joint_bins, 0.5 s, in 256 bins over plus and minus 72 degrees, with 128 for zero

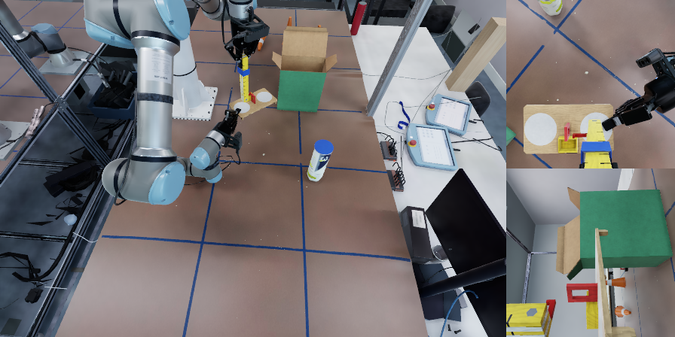R joints 13 -94 89 46 75 98, 295 -279 209, 39 92 0, 0 0 -100, 6. L joints -22 -189 -71 -54 -105 -23, 324 -261 431, 0 0 -100, -78 -62 0, 23. Camera 421 -1128 995, -4 57 -82, 100 7 0

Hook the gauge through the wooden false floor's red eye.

128 128 128 128 128 128 0 128 128 128 128 128 128 1
